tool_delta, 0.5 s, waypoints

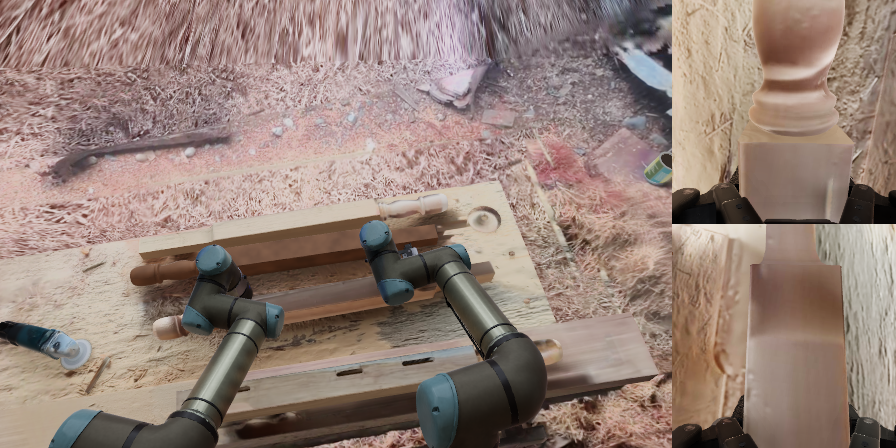R 93 1407 711, 19 98 4, 19 1 -98, 68. L -303 1391 635, 12 99 3, -20 0 98, 68. Camera 1483, -4 83 55, 100 5 0

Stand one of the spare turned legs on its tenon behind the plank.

R453519388515473519460 L525521298483527518460
